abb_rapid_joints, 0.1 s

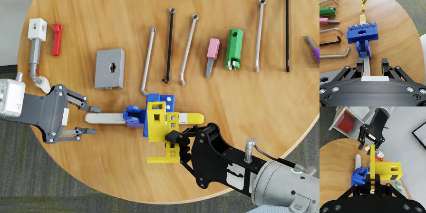R joints 38 46 -71 -83 -3 -29 5, 440 -35 119, 38 90 -22, 69 -12 72, 5. L joints -62 40 86 -59 -33 -13 -58, 479 124 77, 3 -71 -70, -99 8 -12, 27. Camera 309 -208 715, 28 31 -91, 10 -95 -29
T_ROB_R: MoveAbsJ [37.7,46.4,-70.7,-83.0,-2.6,-29.4,5.1], vmax, fine, tool0;
T_ROB_R: g_MoveTo 4.9;
T_ROB_L: MoveAbsJ [-62.4,40.0,85.8,-59.0,-33.1,-12.9,-57.6], vmax, fine, tool0;
T_ROB_L: g_MoveTo 27.0;

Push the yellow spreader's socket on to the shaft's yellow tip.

T_ROB_R: MoveAbsJ [37.3,48.9,-70.9,-88.0,-10.8,-21.7,1.7], vmax, fine, tool0;
T_ROB_R: g_MoveTo 0.0;
T_ROB_L: MoveAbsJ [-65.1,37.8,88.0,-57.2,-31.0,-3.9,-58.3], vmax, fine, tool0;
T_ROB_L: g_MoveTo 27.8;
